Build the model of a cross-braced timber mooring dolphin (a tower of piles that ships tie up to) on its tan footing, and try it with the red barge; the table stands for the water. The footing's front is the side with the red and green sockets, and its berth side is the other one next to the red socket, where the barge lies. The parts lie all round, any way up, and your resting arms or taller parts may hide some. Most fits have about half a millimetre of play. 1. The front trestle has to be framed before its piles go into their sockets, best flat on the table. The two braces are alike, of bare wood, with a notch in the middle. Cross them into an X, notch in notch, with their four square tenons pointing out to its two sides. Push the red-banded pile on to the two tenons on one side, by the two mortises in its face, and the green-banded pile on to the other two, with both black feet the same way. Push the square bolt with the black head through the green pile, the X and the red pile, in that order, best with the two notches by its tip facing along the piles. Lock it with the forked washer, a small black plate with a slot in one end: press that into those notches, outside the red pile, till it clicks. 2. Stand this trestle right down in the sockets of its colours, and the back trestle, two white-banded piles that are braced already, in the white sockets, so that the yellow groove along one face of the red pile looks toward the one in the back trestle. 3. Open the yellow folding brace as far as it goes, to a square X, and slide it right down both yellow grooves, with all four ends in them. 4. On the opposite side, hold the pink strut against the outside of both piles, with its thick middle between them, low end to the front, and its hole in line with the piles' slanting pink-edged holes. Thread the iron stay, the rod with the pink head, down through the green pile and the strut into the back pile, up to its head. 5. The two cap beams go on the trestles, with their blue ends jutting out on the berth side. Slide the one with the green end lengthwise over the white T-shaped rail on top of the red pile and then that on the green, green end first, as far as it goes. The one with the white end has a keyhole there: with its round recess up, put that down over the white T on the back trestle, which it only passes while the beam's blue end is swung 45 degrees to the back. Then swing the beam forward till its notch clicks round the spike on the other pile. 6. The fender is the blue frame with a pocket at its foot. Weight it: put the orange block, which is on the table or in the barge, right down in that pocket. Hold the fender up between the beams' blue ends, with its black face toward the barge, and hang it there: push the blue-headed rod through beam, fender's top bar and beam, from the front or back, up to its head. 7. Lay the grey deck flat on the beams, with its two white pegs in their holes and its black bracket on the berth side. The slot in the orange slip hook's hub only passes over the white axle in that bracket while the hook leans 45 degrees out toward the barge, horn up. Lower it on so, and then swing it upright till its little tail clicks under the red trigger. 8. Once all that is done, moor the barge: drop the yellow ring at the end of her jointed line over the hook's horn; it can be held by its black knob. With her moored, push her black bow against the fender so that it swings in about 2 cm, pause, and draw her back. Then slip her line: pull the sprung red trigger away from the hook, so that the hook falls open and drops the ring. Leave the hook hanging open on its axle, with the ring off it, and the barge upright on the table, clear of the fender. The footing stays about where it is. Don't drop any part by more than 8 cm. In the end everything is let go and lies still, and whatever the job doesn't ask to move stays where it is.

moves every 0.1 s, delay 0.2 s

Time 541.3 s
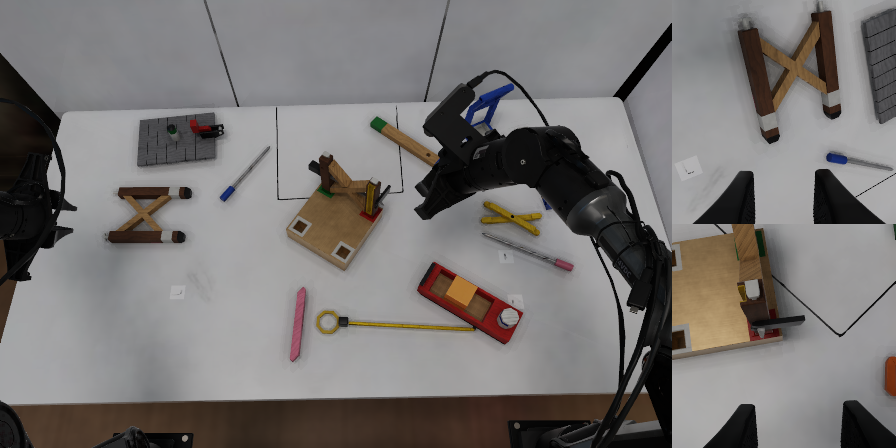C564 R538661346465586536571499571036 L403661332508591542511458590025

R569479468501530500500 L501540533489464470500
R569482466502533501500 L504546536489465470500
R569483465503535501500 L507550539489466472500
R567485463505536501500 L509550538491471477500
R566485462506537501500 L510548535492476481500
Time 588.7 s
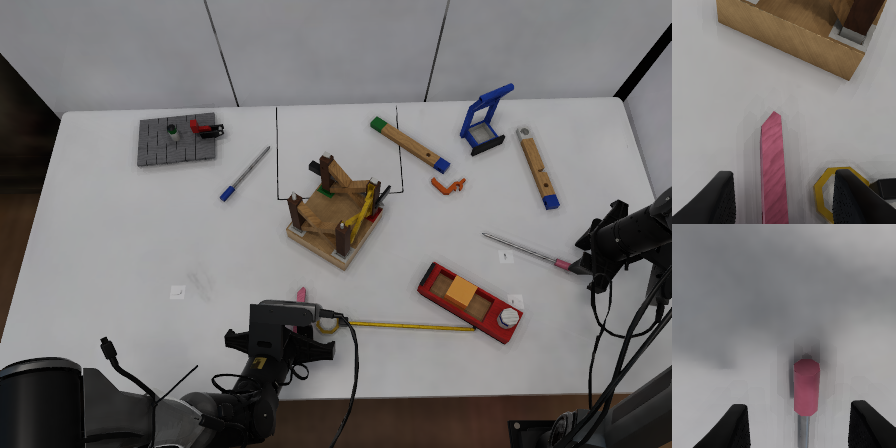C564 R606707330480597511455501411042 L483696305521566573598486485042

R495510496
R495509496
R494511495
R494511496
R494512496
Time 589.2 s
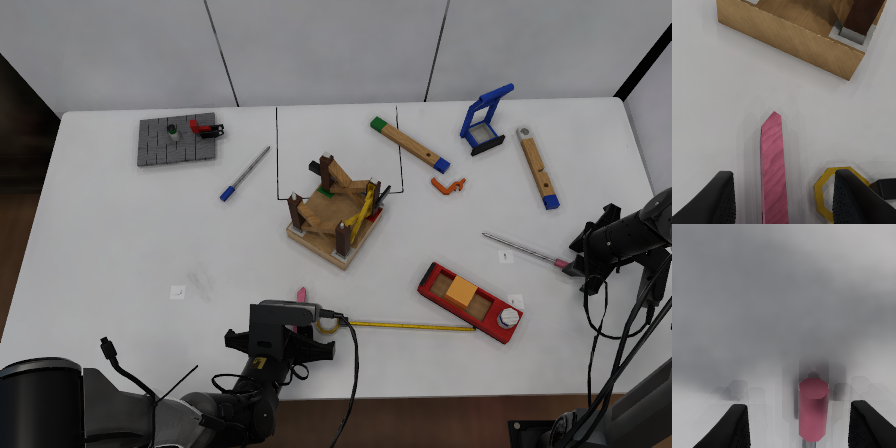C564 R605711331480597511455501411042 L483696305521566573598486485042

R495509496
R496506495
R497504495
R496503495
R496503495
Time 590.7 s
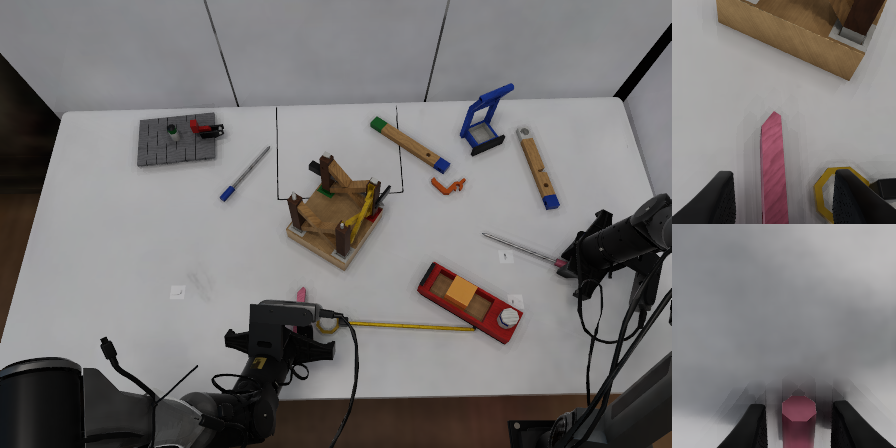C564 R604714330480597510456500410020 L483696305521566573598486485042

R500500500500501500489
R500500500500500500489
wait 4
L501510504498499502500
L502519508497498505500
L503517507498498504500
L507515507498499503500
L507514507498499502500
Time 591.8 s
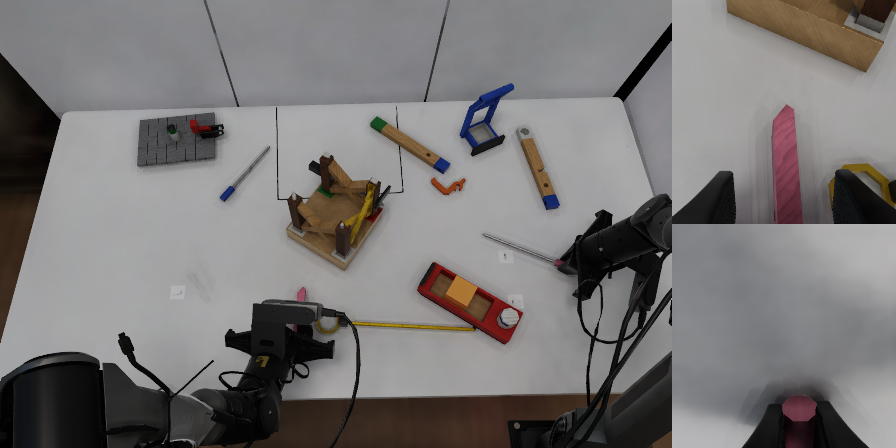C564 R604714330480597510456500410012 L482701307515568572599492487042

L507514508498499502500
L507512507498499501500
L507508504
L506506503498499500500
L506507503
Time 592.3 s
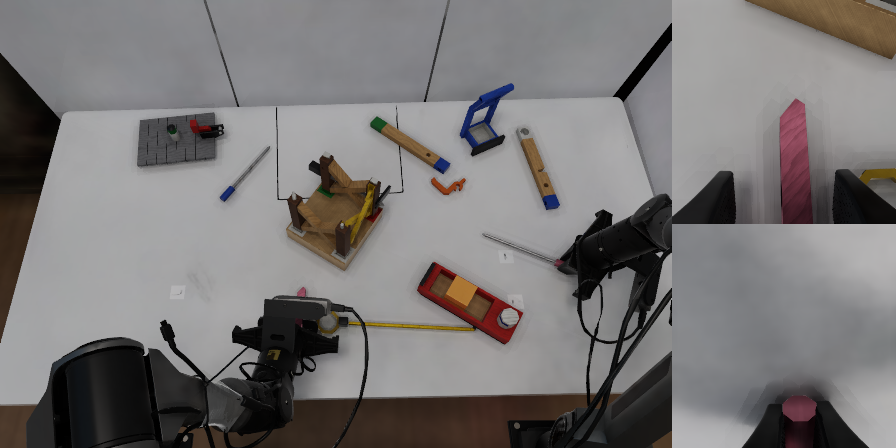C564 R604714330480597510456500410013 L483706309510570571599497489042

L505508504498499500500
L504509504498498501500
L505508504
L505506503
L504503502
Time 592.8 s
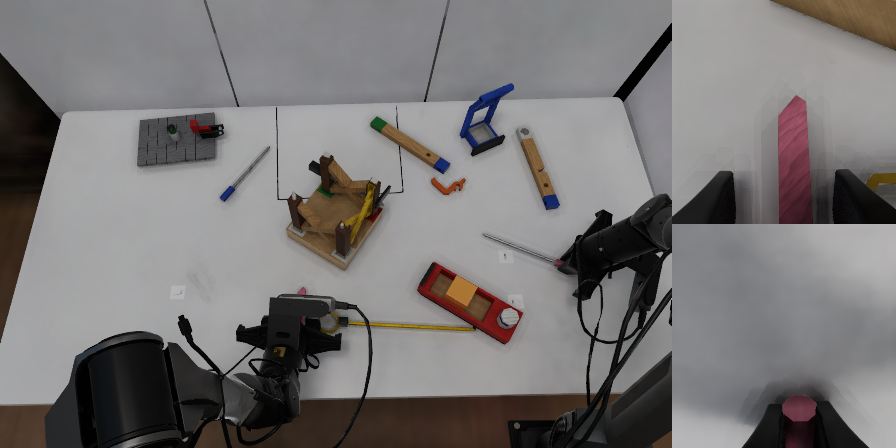C564 R604714330480597510456500410013 L483709310507570571600499490042

L503501502
L504500502
L504500501
L505500501
L504500501
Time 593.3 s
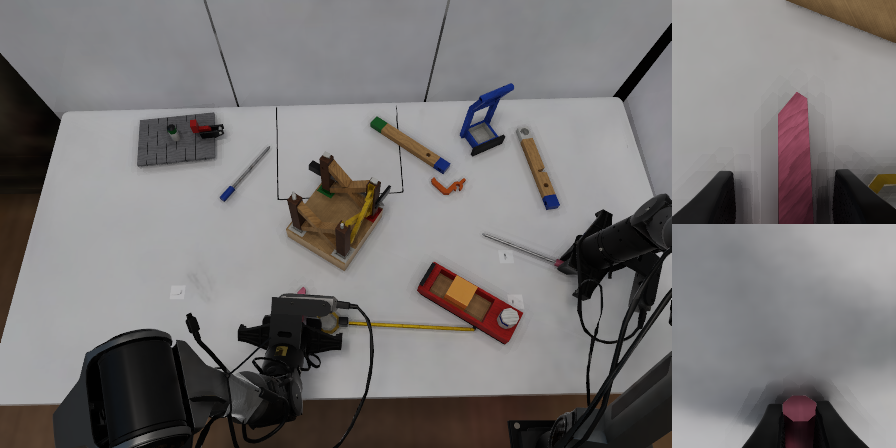C564 R604714330480597510456500410013 L483710310507571570600500491042

L503500500
hold
hold
L500500500500500500460
L500500500500500500460
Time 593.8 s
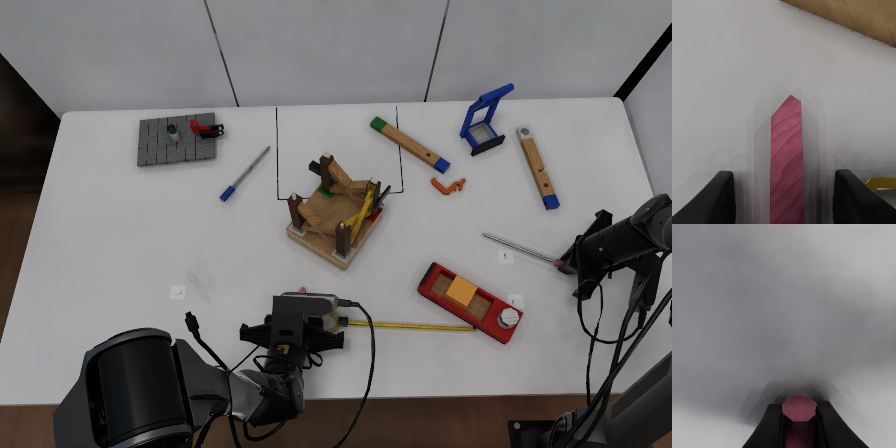C564 R604714330480597510456500410013 L484710311507571570600498491042

L500500500500500500473
L500500500500500500488
L500500500500500500488
L500500500500500500488
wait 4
R501492500 L500489500
R501485500500500499490 L501479499
R501479500 L498464504500501498490
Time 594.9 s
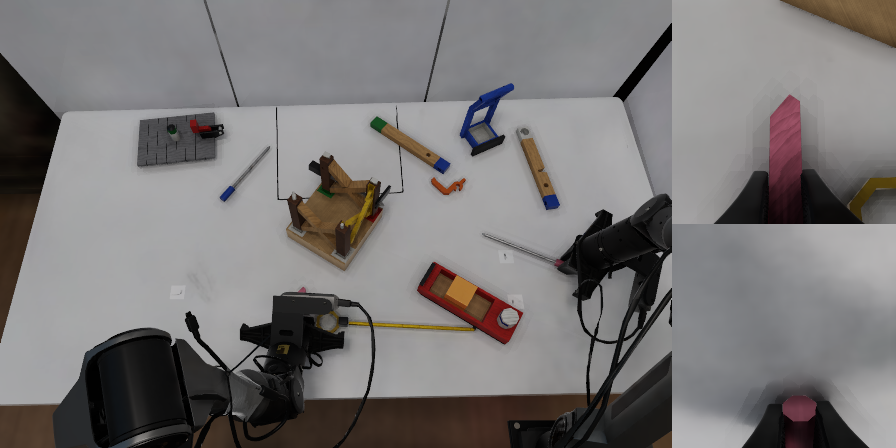C564 R604714330480597510456500410013 L484710311508571570600498491013

R501475500 L494454508501502496490
R494471501501496499490 L492441515501503489490
R488468502501492499490 L488434521501503484490
R480461507504486498490 L490432527500503476490
R476455512506481497490 L494432531499502470490
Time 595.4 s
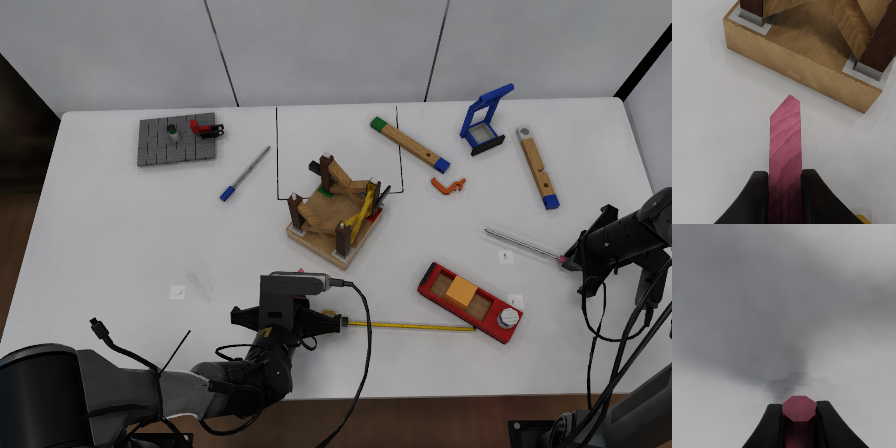C564 R602707329480597511456501410013 L484692315516569571599488489013

R473447524510476495490 L502437538495500463490
R471442534512471494490 L510438545492500459490
R469441544515469493490 L511450550486500459490
R468441549516468493490 L510461552481501459490
R466444552518469493490 L503484553473502462490
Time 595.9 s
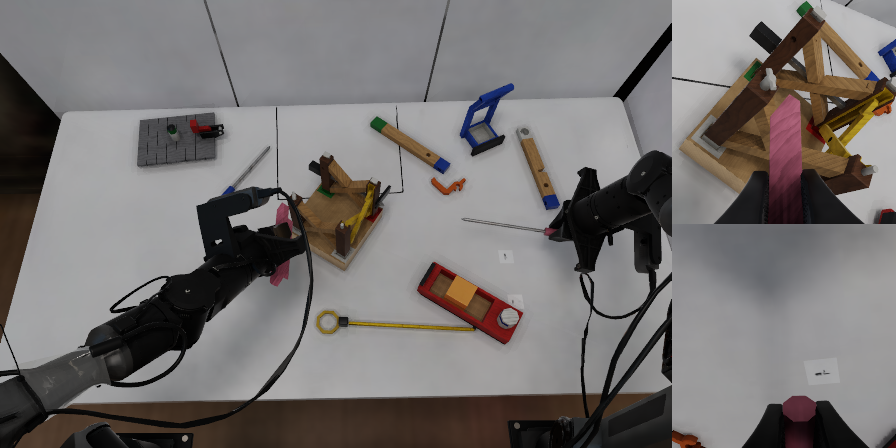C564 R589687340480597517488515402013 L481664335547555569579438496013

R464446553518469493490 L497500553469504464490
R461451553518470493490 L491519550466505467490
R459454552519470494490 L488532546466507470490
R455456551520470493490 L491542535471509476490
R452457551521470493490 L495545527476510480490
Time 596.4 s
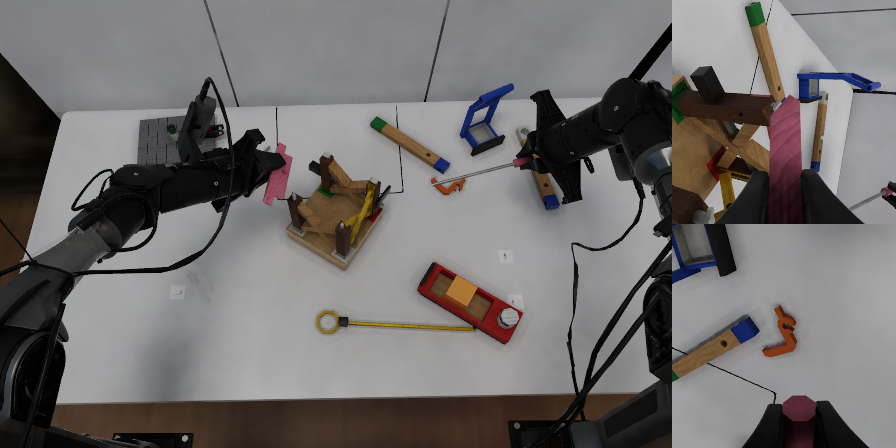C564 R573666362476592533531539413013 L477667360574549547540413529013

R447460549522471493490 L502540517485510486490
R444462547523471494490 L508534511491509489490
R439466545523471494490 L508517504497507493490
R435469545525472494490 L506503501500504495490
R432477541525473494490 L504493500502502497490
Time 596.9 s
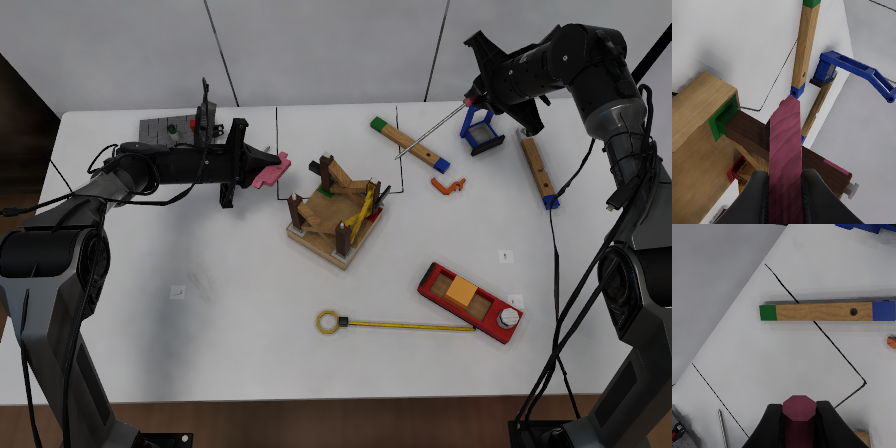C564 R550653383467582546564556448013 L475687368586544527527417548013

R431484538525474494490 L504491501503502497490
R439497533522478494490 L504491501503501498490
R447507528519481495490 L503492500503501498490
R461514518513488497490 L502493500
R472516509509493498490 L502494500
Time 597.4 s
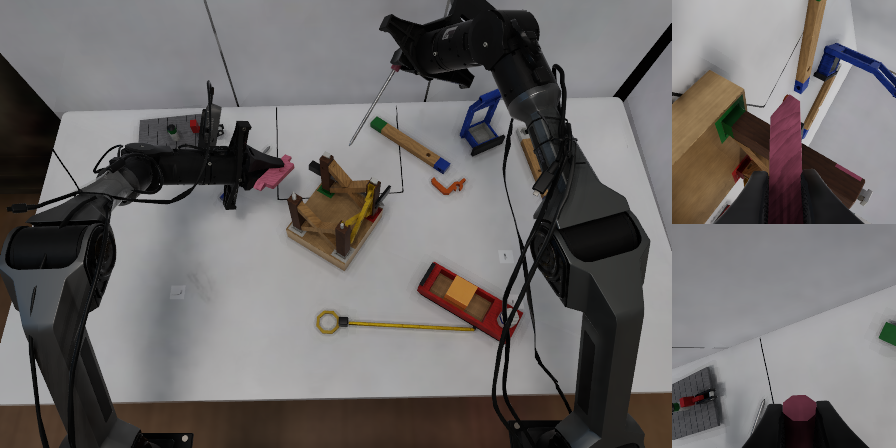C564 R522652397454571554580559490013 L476687369587542526527416547013

R485506505506498500490 L501496500
R493498504504499500490 L501497500
R499491504504500501490 L500498500
R501489504504500501490
R501489504504500501490
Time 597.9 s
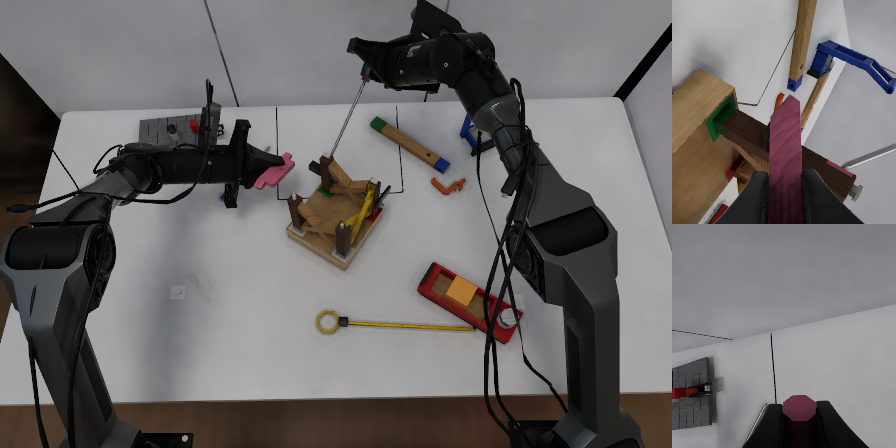C564 R515659398452570554582558497013 L476686369587541527526415546013

R501489503503500501490
R500490502
R500491502
R500493501
R500495501
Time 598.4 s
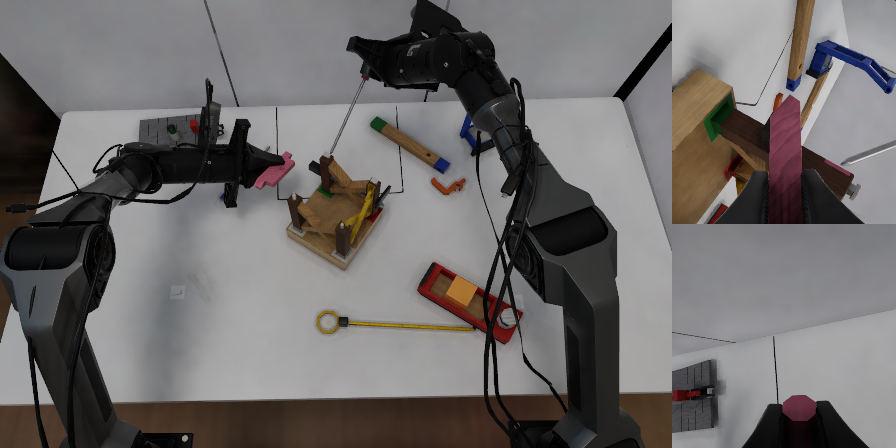C564 R515658399452568555581558498013 L476686369587541527526415546013

R500497500
R500497500
hold
hold
hold
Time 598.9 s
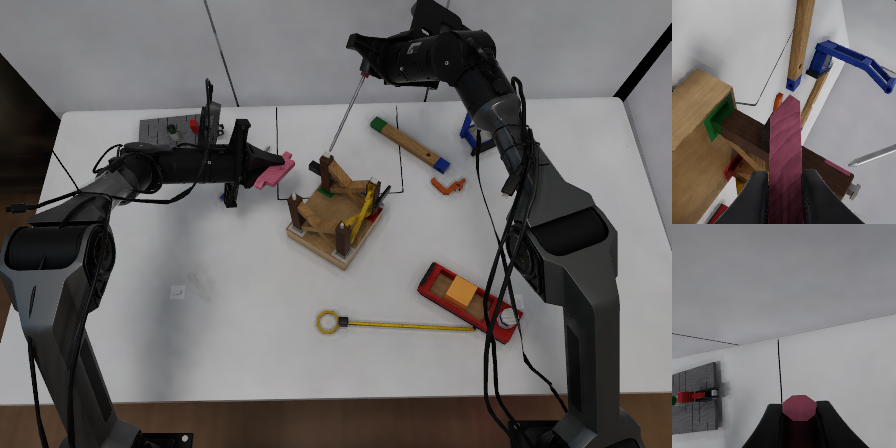C564 R515657399452568555581559499013 L476686369587541527526415546013

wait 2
R500500499501500500490
R500500498
R500502498
R500505497500500499490
R500507497
R500506497
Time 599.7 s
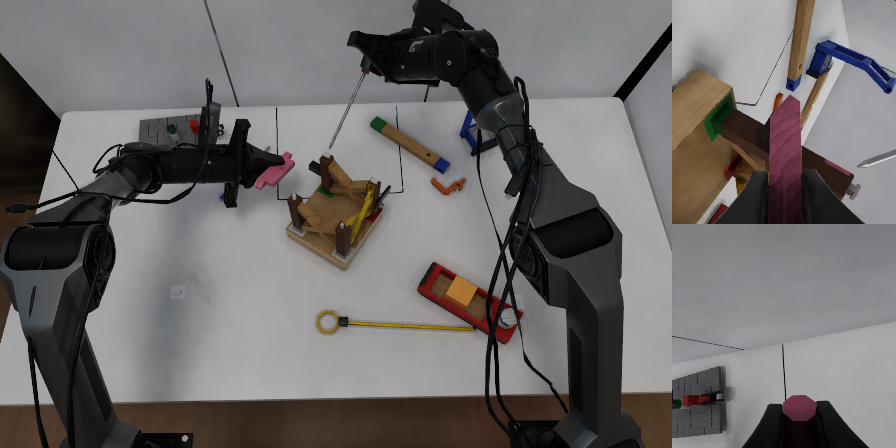C564 R515655399452566557581559500013 L476686369587541527526415546013

R500506498
R500505498
R499506498
R499506498
R499505499
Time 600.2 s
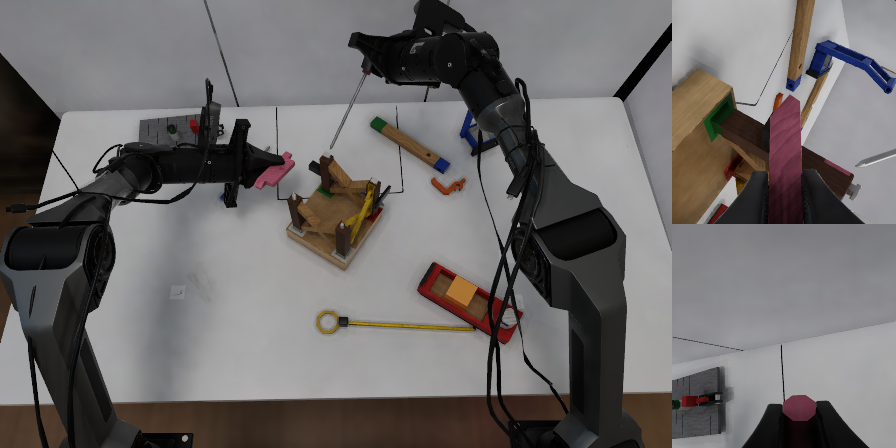C564 R515656398452566557581559500013 L476686369587541527526415546013

R500503499
R500502500
R500502500
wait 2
R499502499501500500490
R498504498
R498505497
R498504497500500501490
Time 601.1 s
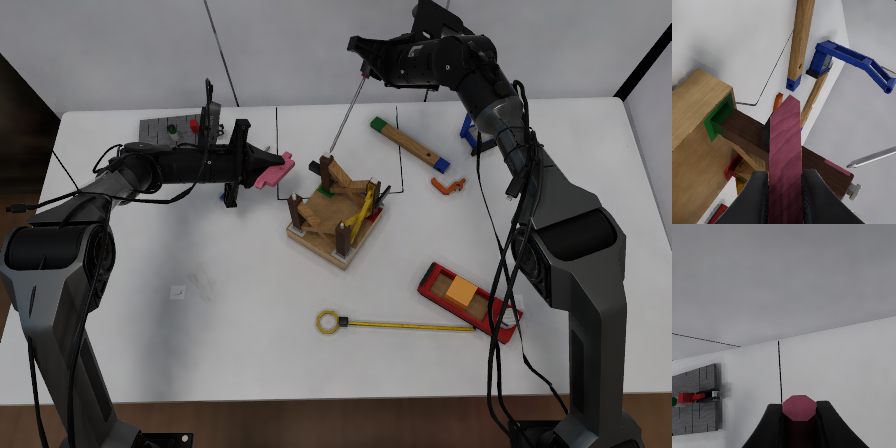C564 R515658398452567557581558500013 L476686369587541527526415546013

R497502497
R497501496
R496500496
R496500496
R495501495
